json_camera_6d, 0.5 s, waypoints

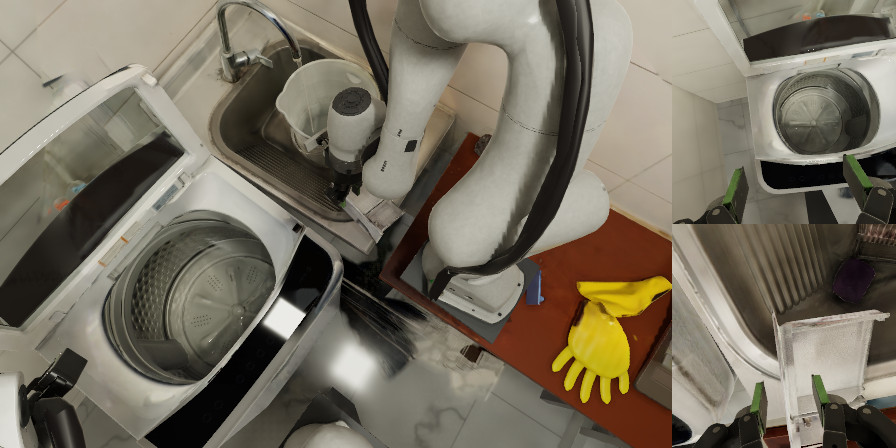R 31 -68 1050, 1 44 90, 72 -63 29, 46. L -353 201 495, -41 -2 91, 61 -75 25, 88. Camera 1052, 0 -28 -96
{"right": {"position": [0.031, -0.068, 1.050], "rotation": [-0.691, -0.648, 0.322, 0.723, -0.625, 0.294], "gripper": 0.046}, "left": {"position": [-0.353, 0.201, 0.495], "rotation": [-0.678, -0.663, -0.319, 0.613, -0.749, 0.252], "gripper": 0.088}}

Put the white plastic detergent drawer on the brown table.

{"right": {"position": [0.040, -0.054, 1.060], "rotation": [-0.690, -0.640, 0.339, 0.724, -0.622, 0.298], "gripper": 0.045}, "left": {"position": [-0.353, 0.201, 0.495], "rotation": [-0.678, -0.663, -0.319, 0.613, -0.749, 0.252], "gripper": 0.088}}
